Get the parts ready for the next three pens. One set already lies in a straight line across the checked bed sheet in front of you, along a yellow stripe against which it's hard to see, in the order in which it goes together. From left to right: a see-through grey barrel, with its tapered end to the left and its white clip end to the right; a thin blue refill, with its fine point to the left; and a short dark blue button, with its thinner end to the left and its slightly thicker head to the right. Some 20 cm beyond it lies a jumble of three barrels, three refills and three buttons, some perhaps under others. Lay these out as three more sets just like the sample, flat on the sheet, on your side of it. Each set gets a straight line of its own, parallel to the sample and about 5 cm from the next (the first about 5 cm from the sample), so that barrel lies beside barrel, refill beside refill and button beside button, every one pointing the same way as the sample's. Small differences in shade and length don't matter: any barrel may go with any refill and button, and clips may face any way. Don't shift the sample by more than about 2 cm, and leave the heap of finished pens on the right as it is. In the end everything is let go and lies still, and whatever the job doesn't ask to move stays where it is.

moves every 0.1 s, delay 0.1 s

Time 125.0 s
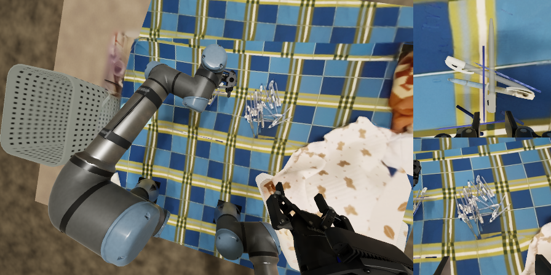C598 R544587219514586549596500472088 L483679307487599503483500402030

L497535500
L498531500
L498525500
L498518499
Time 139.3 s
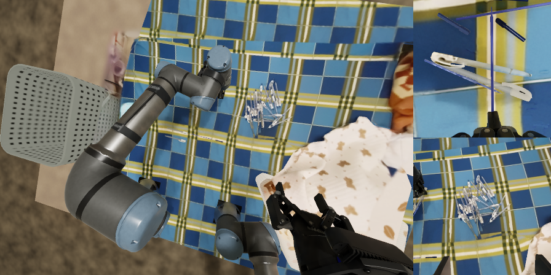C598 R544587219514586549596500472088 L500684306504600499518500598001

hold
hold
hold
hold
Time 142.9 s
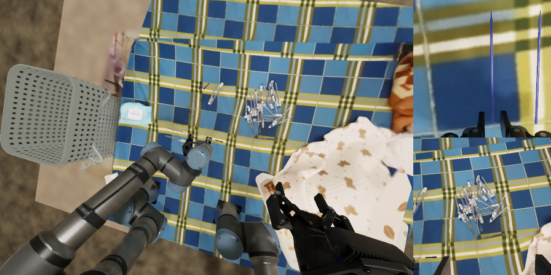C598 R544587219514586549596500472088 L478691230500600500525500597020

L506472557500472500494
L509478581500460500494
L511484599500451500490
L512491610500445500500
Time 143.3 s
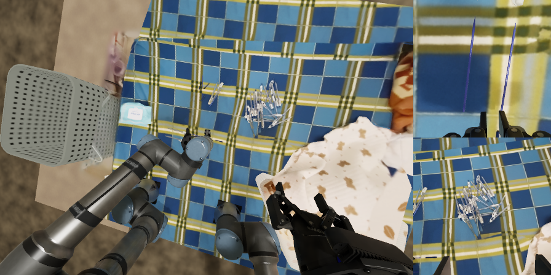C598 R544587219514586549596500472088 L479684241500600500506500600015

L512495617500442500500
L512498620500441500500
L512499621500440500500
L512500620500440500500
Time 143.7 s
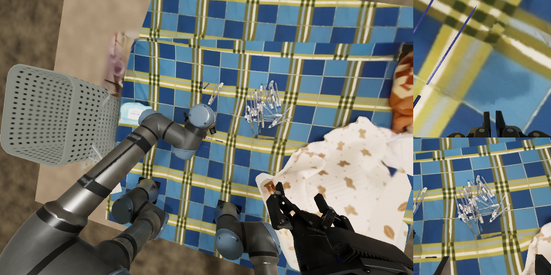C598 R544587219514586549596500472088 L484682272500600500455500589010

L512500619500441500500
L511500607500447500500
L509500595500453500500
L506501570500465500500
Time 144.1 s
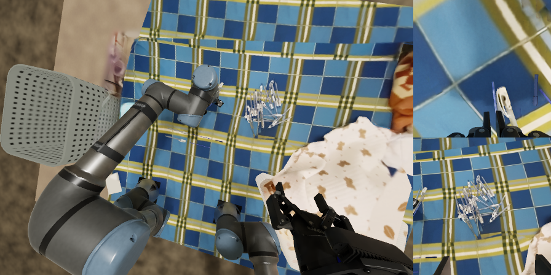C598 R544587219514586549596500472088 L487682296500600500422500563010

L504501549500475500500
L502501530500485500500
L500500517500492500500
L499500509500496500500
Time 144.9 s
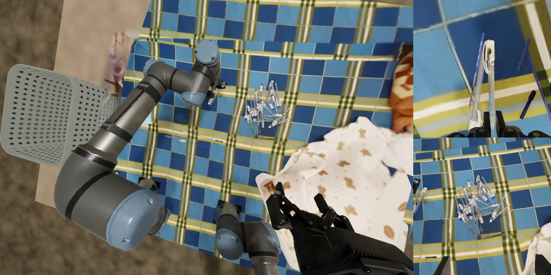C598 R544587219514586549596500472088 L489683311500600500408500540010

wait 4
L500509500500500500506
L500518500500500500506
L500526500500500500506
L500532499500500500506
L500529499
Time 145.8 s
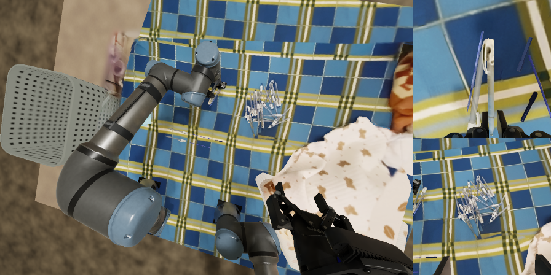C598 R544587219514586549596500472088 L488687311500600500408500540016

L500524499
L500518499
L500512499
L500508499
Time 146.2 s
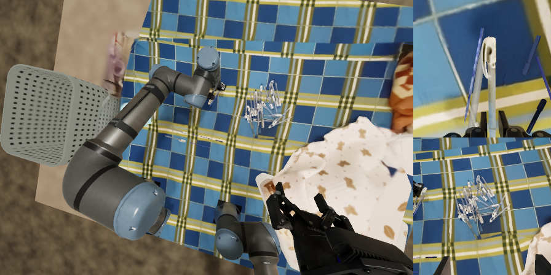C598 R544587219514586549596500472088 L488692311500600500408500540016

L500505500
L500503500
hold
hold
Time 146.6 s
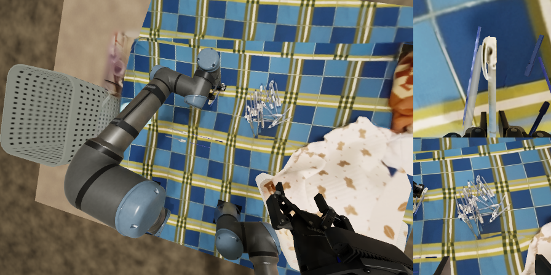C598 R544587219514586549596500472088 L488693311500600500408500540016

hold
hold
hold
L500499500500499500484
L500499500500499500484
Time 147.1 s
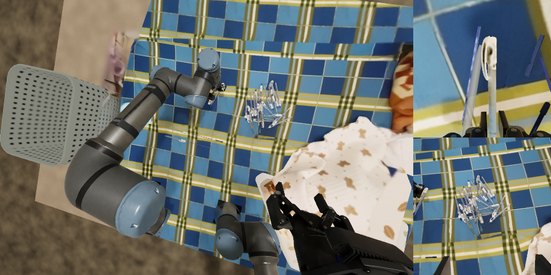C598 R544587219514586549596500472088 L488694311500600500408500540016

L500499500500499500484
hold
L500499500500500500492
L500499500500500500492
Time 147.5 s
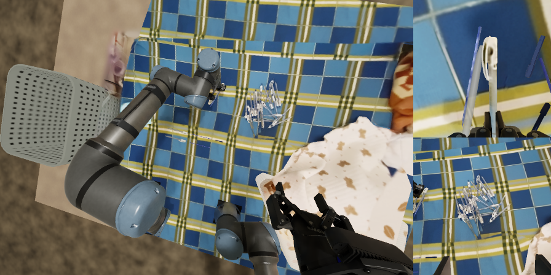C598 R544587219514586549596500472088 L488694311500600500408500539008

L500496500500500500492
L500494500
L500485500
L501477501
L501472501
L501471501
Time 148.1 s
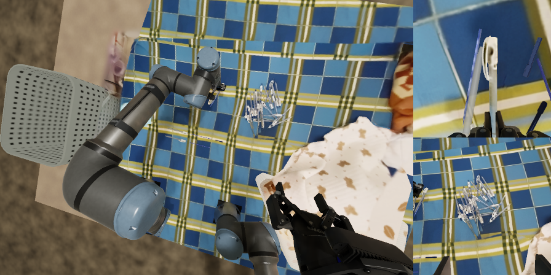C598 R544587219514586549596500472088 L488691311500600500408500539008

L500475501
L500480500
L500487500
L500491501
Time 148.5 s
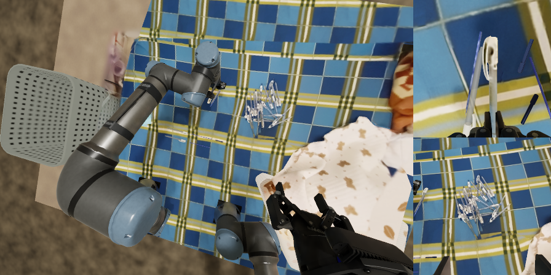C598 R544587219514586549596500472088 L488685311500600500408500539008

L501495501
L501497501
L501498501
hold
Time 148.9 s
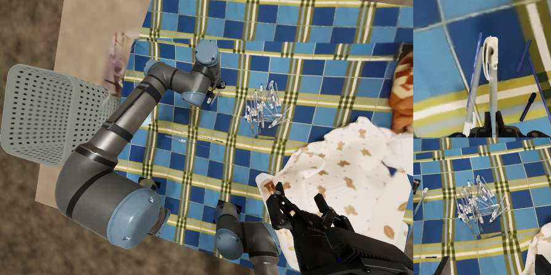C598 R544587219514586549596500472088 L488684311500600500408500539008

hold
L497499496500499500492
L494499492500496500492
L479500475500486500492
L465501459500476500492
L449501442500465500492
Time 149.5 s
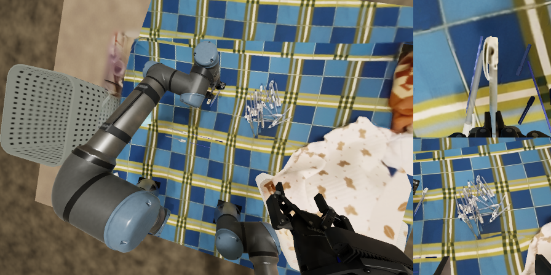C598 R544587219514586549596500472088 L487683309500600500406500535008

L438501429500457500492
L431502421500451500492
L428502416500448500492
L426502413500447500492
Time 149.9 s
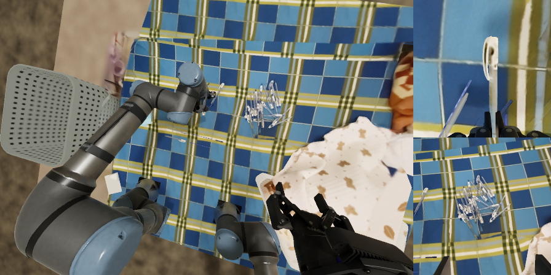C598 R544587219514586549596500472088 L473683294500600500400500503008

L425502412500447500492
L425502411500446500492
L425502411500446500492
L425504411500446500492
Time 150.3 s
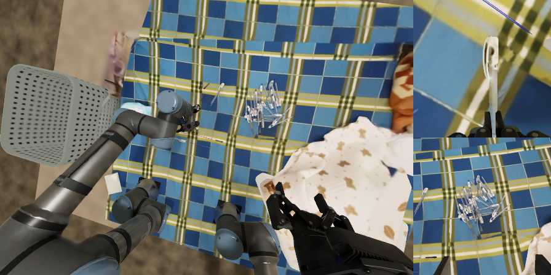C598 R544587219514586549596500472088 L453683271500600500411500455008

L425506411499446500492
L426511411499447500492
L427516412499447500492
L436521421500453500492
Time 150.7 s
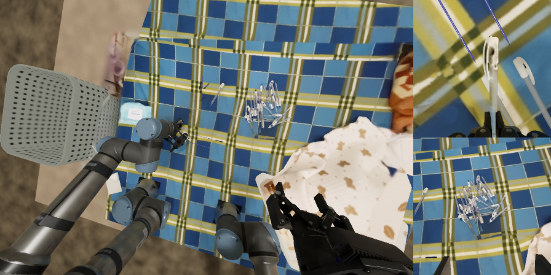C598 R544587219514586549596500472088 L434684251500600500439500421008

L443524430500458500492
L459523448500469500492
L471522463500478500492
L483518477500487500492
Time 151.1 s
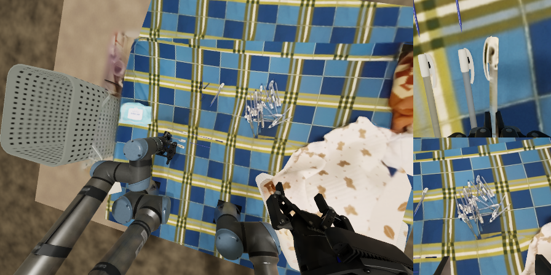C598 R544587219514586549596500472088 L422688237500600500465500406008

L491515487500493500492
L495511493500496500492
L498508496
L499505497499499500514
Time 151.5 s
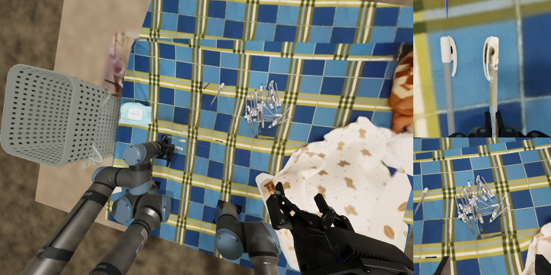C598 R544587219514586549596500472088 L419692233500600501473501404008

L499503498499500500512
L499502498499500500512
L499502499499500500512
L500502499500500500509
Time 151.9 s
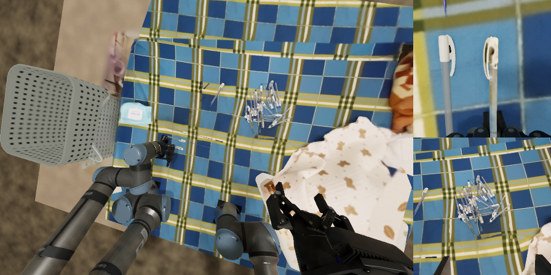C598 R544587219514586549596500472088 L419692233500600500474500404021

hold
hold
hold
hold
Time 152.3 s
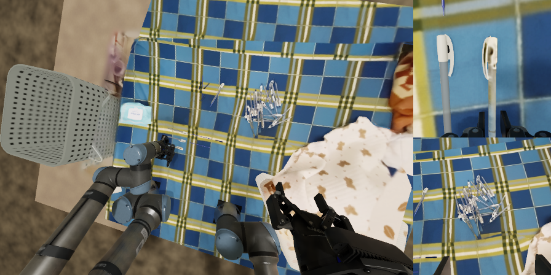C598 R544587219514586549596500472088 L419693233500600500474500404020

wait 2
L500493500
L500487500
L503479503499502500500
L506472508500505500500
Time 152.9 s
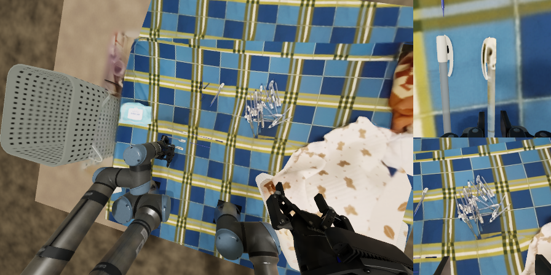C598 R544587219514586549596500472088 L419692232500600500474500404020

L521472524500515500507
L535473538500525500507
L550479555500535500507
L562485566500543500507
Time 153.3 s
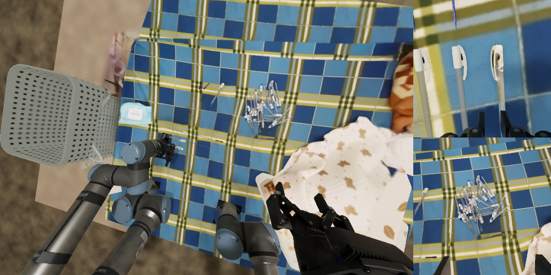C598 R544587219514586549596500472088 L425685239500600500461500408024

L569491574500548500500
L574495578500550500500
L576498580500552500500
L577500580500552500500
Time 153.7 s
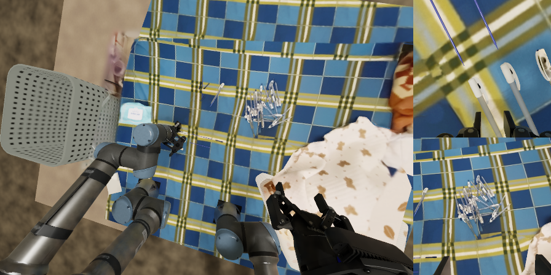C598 R544587219514586549596500472088 L439682254500600500432500427027

L577500581500553500500
L577501581500553500500
L577501581500553500500
L577501581500553500500
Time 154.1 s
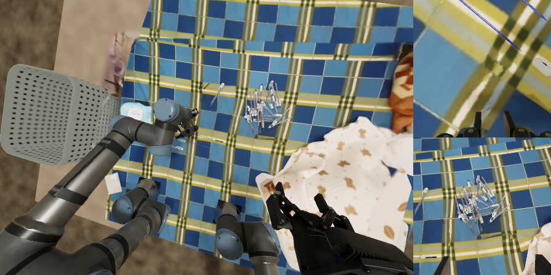C598 R544587219514586549596500472088 L457682273500600500407500462027

L577501581500553500500
L577501581500553500500
L576501580500552500500
L575501579500552500500
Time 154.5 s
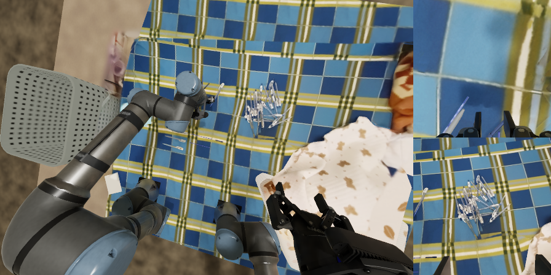C598 R544587219514586549596500472088 L476682292500600500400500506027

L567501570500546500500
L560501562500541501500
L544501546499530501500
L531500532499521501500
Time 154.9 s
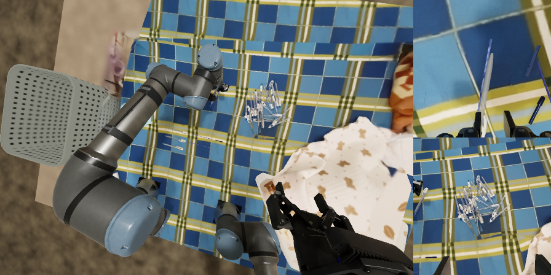C598 R544587219514586549596500472088 L494682311500600500412500547027

L518500519499513500500
L510500511500507500500
L505500505500504500500
L502500503
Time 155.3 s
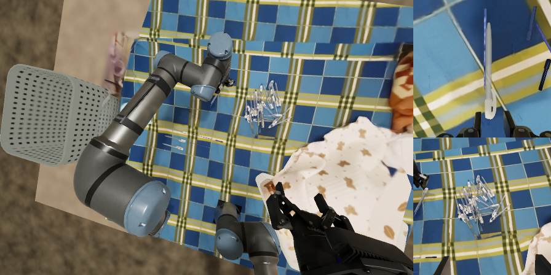C598 R544587219514586549596500472088 L498682315500600500417500556027

hold
hold
hold
hold
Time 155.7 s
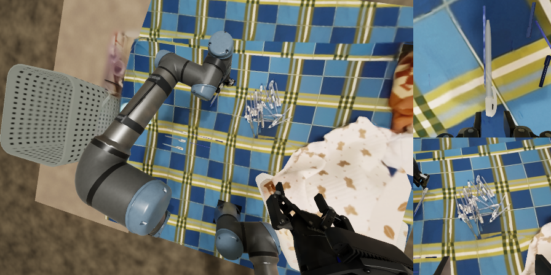C598 R544587219514586549596500472088 L499682316500600500418500557027

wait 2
L500509500
L500518500
L500526500
L500532499
L500529499
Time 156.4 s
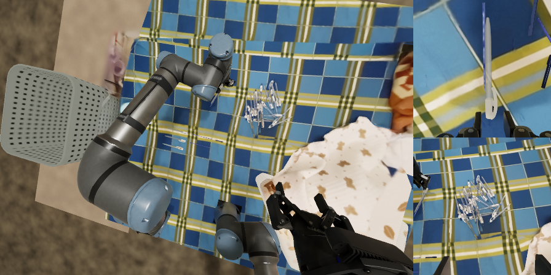C598 R544587219514586549596500472088 L499687316500600500418500557027

L500525499
L499518499
L499513499
L500508499
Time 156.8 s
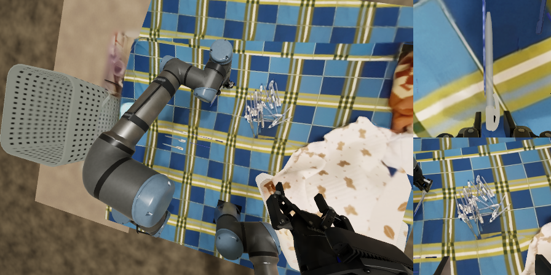C598 R544587219514586549596500472088 L499692316500600500418500557027

L500505499
L500503500
hold
hold
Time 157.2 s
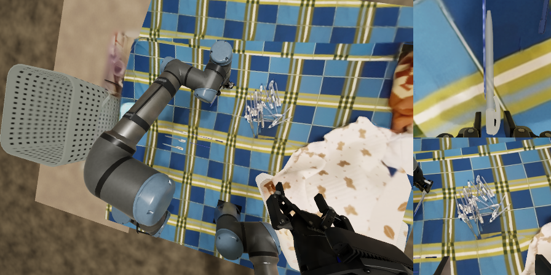C598 R544587219514586549596500472088 L499693316500600500418500557027

hold
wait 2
L500500499500500500473
L500500499500499500473
L500500500500500500473
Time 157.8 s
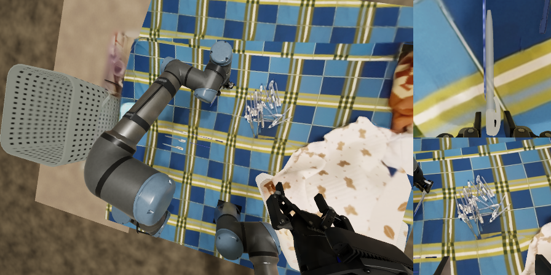C598 R544587219514586549596500472088 L499693316500600500418500557027

hold
L500499500500500500482
L500499500500500500489
L500496500500500500489
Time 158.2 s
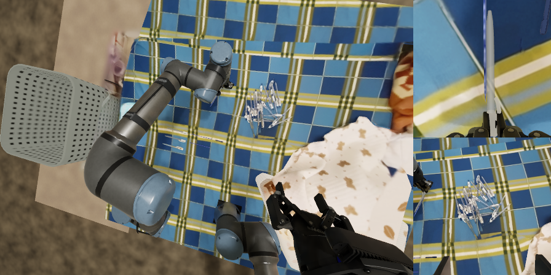C598 R544587219514586549596500472088 L499694315500600500417500556011

L500494500500501500489
L500485500
L500476501
L500471501
L500469501
L500474501
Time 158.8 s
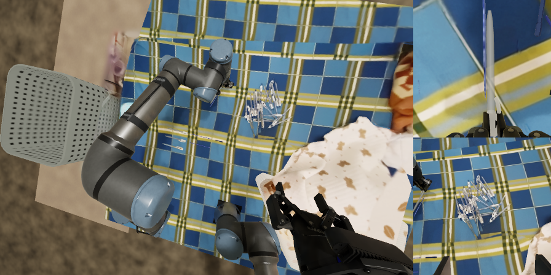C598 R544587219514586549596500472088 L498689315500600499418500557011

L500479501
L500486501
L500491501
L500494501
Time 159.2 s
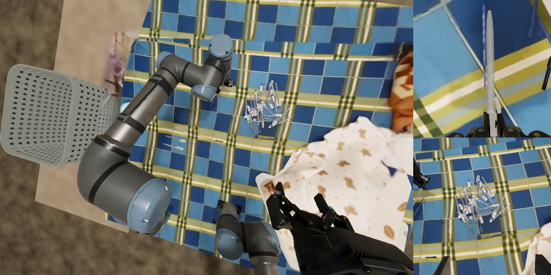C598 R544587219514586549596500472088 L498685315500600499418500557011

L500496501
L500497501
L500498501
hold
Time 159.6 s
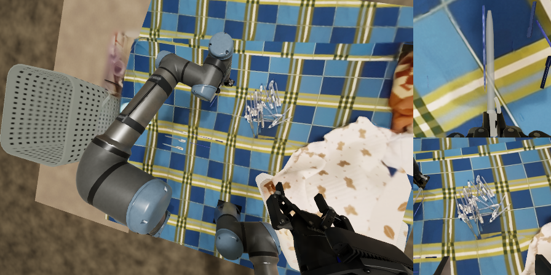C598 R544587219514586549596500472088 L499683316500600500418500557011

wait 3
L498501495500501500490
L495501491500502500490
L483501472500509500490
L472501454500515500490
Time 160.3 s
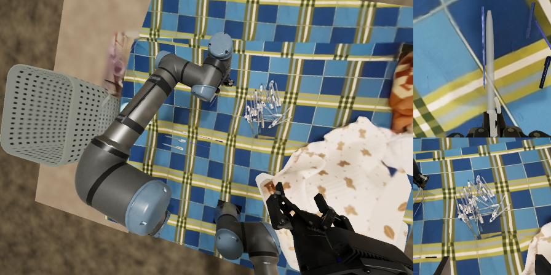C598 R544587219514586549596500472088 L498683315500600500418500558011

L460501435500523500490
L451501420500528500490
L445501411500531500490
L442501405500532500490
